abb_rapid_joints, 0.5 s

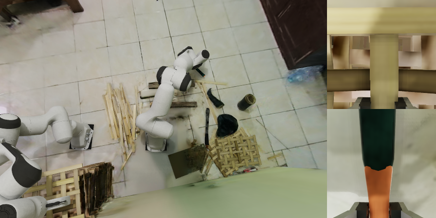R joints -21 48 -8 -95 37 143 127, 612 -613 36, 21 19 -96, -66 75 0, 20. L joints -67 -34 -51 -85 -37 65 81, -405 120 658, -10 9 -99, -24 96 11, 21. Camera -204 -366 1538, 26 0 -97, 2 -100 0
T_ROB_R: MoveAbsJ [-20.9,47.8,-8.3,-95.1,37.4,143.2,127.1], vmax, fine, tool0;
T_ROB_R: g_MoveTo 20.5;
T_ROB_L: MoveAbsJ [-67.4,-33.8,-50.6,-84.9,-37.0,64.6,81.3], vmax, fine, tool0;
T_ROB_L: g_MoveTo 21.1;

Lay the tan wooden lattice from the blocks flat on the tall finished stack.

T_ROB_R: MoveAbsJ [-22.0,51.2,-6.6,-91.8,38.4,143.0,125.7], vmax, fine, tool0;
T_ROB_R: g_MoveTo 0.0;
T_ROB_L: MoveAbsJ [-68.3,-33.9,-50.9,-86.5,-38.3,66.6,80.7], vmax, fine, tool0;
T_ROB_L: g_MoveTo 0.0;
